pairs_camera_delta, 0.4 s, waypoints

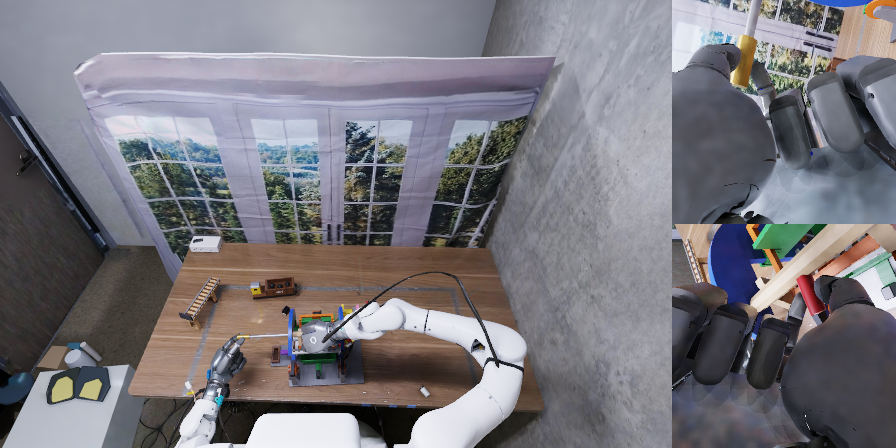R -65 386 1166, -6 11 99, 100 2 6, 11, tips -67 -152 223, -66 -170 224, -35 -148 128, -15 -150 123, 1 -156 117. L -310 379 1178, 75 -66 1, -8 -7 99, 12, tips -53 160 216, -54 180 218, -27 155 120, -5 155 118, 13 161 109. Camera 1312, -1 -70 -71

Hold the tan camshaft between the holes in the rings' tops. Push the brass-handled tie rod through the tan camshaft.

R: position x=+0 y=+0 z=+0 rotation rx=+0.0 ry=-0.1 rz=+0.0 grip=-11 thumb thumb_x=+0 thumb_y=+0 thumb_z=+0 index index_x=+0 index_y=+0 index_z=+0 middle middle_x=+0 middle_y=+0 middle_z=+0 | L: position x=+60 y=-2 z=+0 rotation rx=+0.0 ry=+0.6 rz=+0.0 grip=-12 thumb thumb_x=+0 thumb_y=+0 thumb_z=+0 index index_x=+0 index_y=-1 index_z=+0 middle middle_x=+0 middle_y=+0 middle_z=+0 little little_x=+0 little_y=+0 little_z=+0
